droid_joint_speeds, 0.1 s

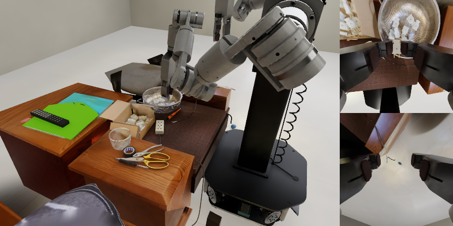R joints -29 53 -121 107 -102 133 11, 359 -439 333, -3 3 -100, 64 -76 -4, 101. L joints -130 -112 151 -82 -22 106 -74, 510 -19 122, 15 -14 -98, 0 -99 14, 27. Camera -14 1040 776, 36 -76 -54, -90 -44 1

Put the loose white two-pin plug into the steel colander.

[0.00, 0.00, 0.00, 0.00, 0.00, 0.00, 0.00, 0.00, -0.10, -0.03, 0.24, 0.66, -0.02, -0.89, 0.02, 0.74]
